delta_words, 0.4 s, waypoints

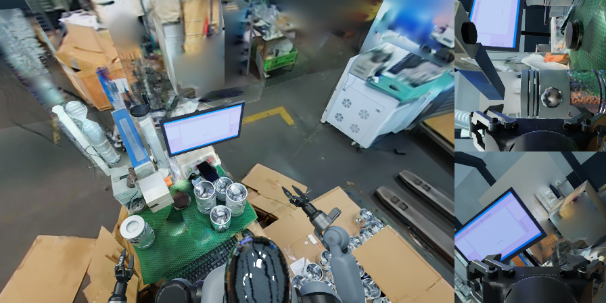R 288 927 533, -55 2 84, 66 62 42, 103. L -447 1067 273, -3 0 100, 0 100 0, 103. Camera 1234, 0 78 63, 100 0 0

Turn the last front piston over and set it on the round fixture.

R left 168 up 23 away 19 tipnear 7 ccw 13 tipleft 7 L right 0 tipaway 0 open 1
